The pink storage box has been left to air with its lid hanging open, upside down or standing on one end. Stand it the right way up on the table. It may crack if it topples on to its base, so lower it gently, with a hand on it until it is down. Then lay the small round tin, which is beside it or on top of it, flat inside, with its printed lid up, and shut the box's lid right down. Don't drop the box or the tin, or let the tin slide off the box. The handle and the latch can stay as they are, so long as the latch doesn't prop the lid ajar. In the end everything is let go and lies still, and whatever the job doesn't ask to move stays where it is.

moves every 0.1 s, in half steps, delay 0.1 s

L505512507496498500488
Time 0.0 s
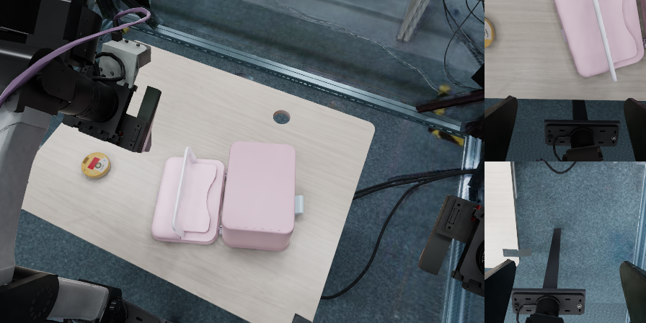C562 R573627279520588544592498461087 L447628334519591538592497461087

L512526513492494501488
L522554530482488500478
L533578540474484501485
L541600556466478502478
L546610561464472502486
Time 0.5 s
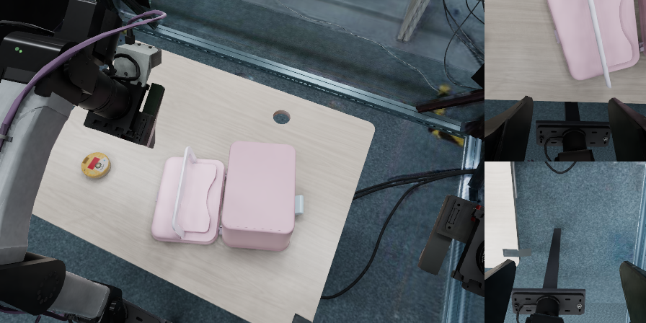C562 R573627279520588544592498461087 L451638339517595527594493467056

L548614563464470502492
L550612561464468504500
L547600557468470504500
L545584555472472503500
L535560540478478503500
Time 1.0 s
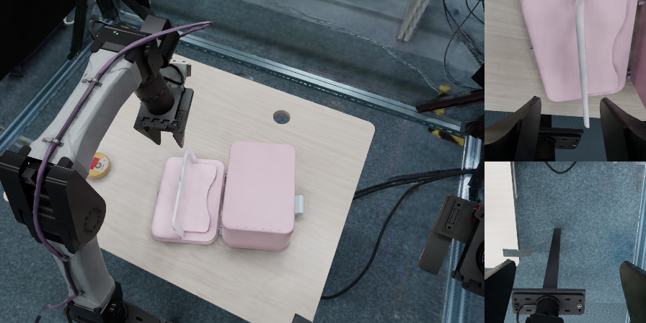C562 R573627279520588544592498461087 L460662352512599505598489485048

L527542525482482500500
L517518504488488501500
L509504493490492501500
L507496487492496501500
L504496485492498501500
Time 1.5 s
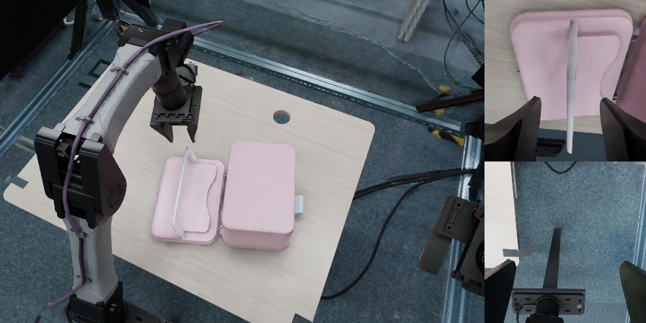C562 R573627279520588544592498461087 L463668357511599503599489493048

L504500483490500501500
L504500483490500501500
L504500483490500501500
L504500481490500501500
L504500481490500501500
L504500481490500501500
L504500481490500501500
L504500481490500501500
L502500484490500501500
L502502486492500501500
L501502488494500501500
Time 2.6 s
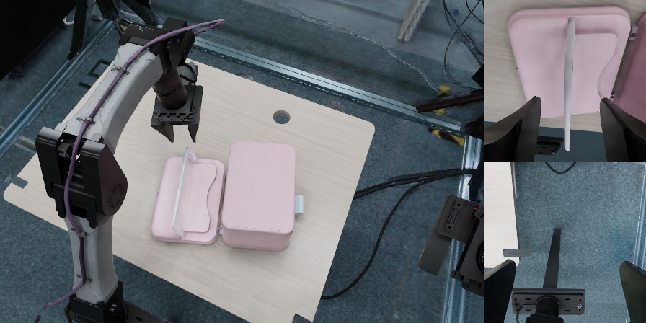C562 R573627279520588544592498461087 L463668356511599501599489494048

L501502490
L499502490
L499502492
L499502492
L499502492
L499502492
L499502492
L499502492
L499502494
L502502496
